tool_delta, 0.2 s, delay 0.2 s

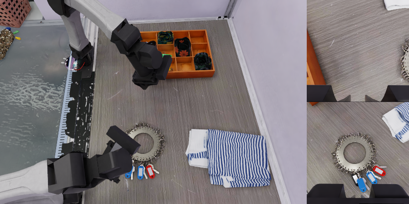R -109 693 123, 34 83 45, 79 1 -61, 10. L -38 732 449, 36 92 -14, -31 -2 -95, 26. Camera 832, 0 89 45, 100 0 0

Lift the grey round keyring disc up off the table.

R500500500500500500501 L523553517499511506501
